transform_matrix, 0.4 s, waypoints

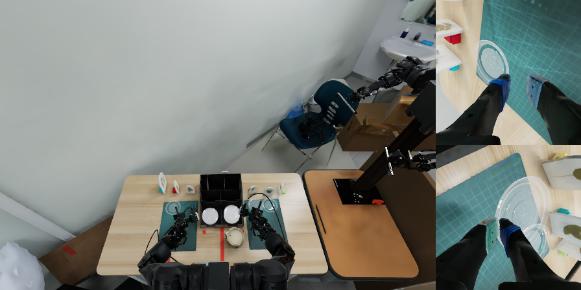R 404 -196 47, 64 2 -77, 73 -35 59, 1. L 368 222 64, 63 14 -77, -72 -28 -64, 17. Camera -96 -10 1241, 65 1 -76, -1 -100 -2
right matrix: 0.257 0.726 0.638 0.404 0.936 -0.351 0.023 -0.196 0.241 0.591 -0.770 0.047; gripper: 0.001
left matrix: 0.300 -0.720 0.625 0.368 -0.951 -0.278 0.136 0.222 0.076 -0.635 -0.768 0.064; gripper: 0.017

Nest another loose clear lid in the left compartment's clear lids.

right matrix: 0.086 0.773 0.629 0.344 0.965 -0.221 0.141 -0.151 0.248 0.595 -0.764 0.141; gripper: 0.000
left matrix: 0.343 -0.706 0.620 0.392 -0.938 -0.295 0.182 0.273 0.055 -0.644 -0.763 0.039; gripper: 0.018
